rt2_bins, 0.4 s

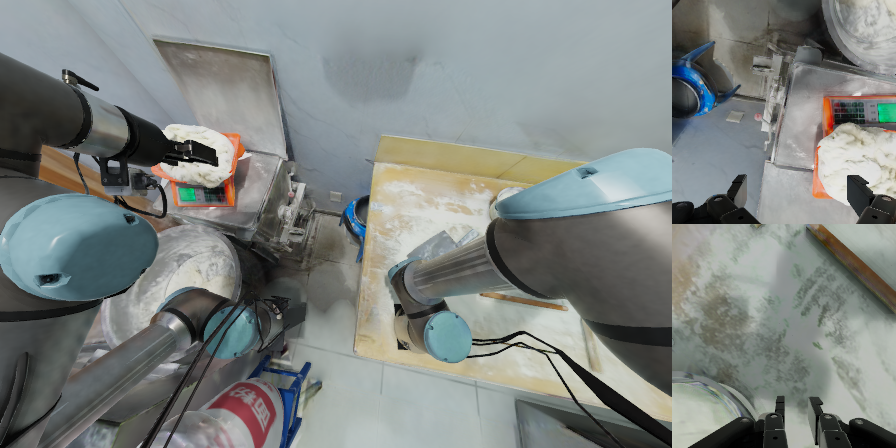R 287 -678 117, -2 -12 -99, -61 79 -8, 24. L 363 338 412, 46 0 -89, -1 100 0, 87. Camera 70 14 754, 39 1 -92, 2 -100 0

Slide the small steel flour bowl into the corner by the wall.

0 172 144 135 122 117 89 182 128 128 128 128 128 128 0
